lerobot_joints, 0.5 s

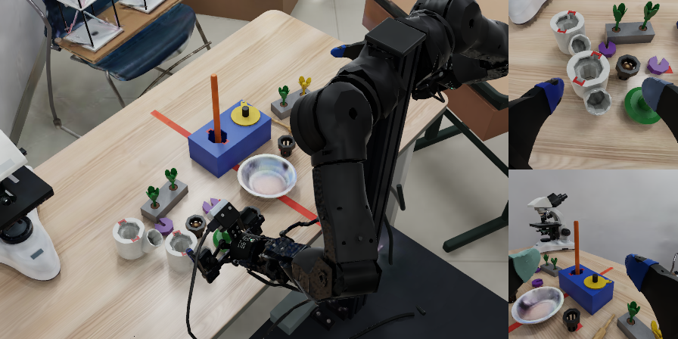R joints -21 51 -18 71 18 28 80, 231 -199 231, 71 67 24, 69 -73 0, 90. L joints 40 -35 10 97 -36 16 -21, 191 247 107, 90 6 -44, 7 -100 0, 82. Camera -372 735 1126, 45 -50 -74, -74 -67 0
{"right_j1.pos": -20.7, "right_j2.pos": 51.1, "right_j3.pos": -18.4, "right_j4.pos": 71.5, "right_j5.pos": 17.7, "right_j6.pos": 27.6, "right_j7.pos": 80.3, "right_grip.pos": 90, "left_j1.pos": 40.3, "left_j2.pos": -34.8, "left_j3.pos": 9.7, "left_j4.pos": 97.3, "left_j5.pos": -36.1, "left_j6.pos": 16.2, "left_j7.pos": -20.8, "left_grip.pos": 82}

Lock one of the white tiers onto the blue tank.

{"right_j1.pos": -20.7, "right_j2.pos": 51.1, "right_j3.pos": -18.4, "right_j4.pos": 71.5, "right_j5.pos": 17.7, "right_j6.pos": 27.6, "right_j7.pos": 80.3, "right_grip.pos": 90, "left_j1.pos": 37.4, "left_j2.pos": -34.5, "left_j3.pos": 9.4, "left_j4.pos": 93.1, "left_j5.pos": -37.3, "left_j6.pos": 14.8, "left_j7.pos": -20.8, "left_grip.pos": 83}
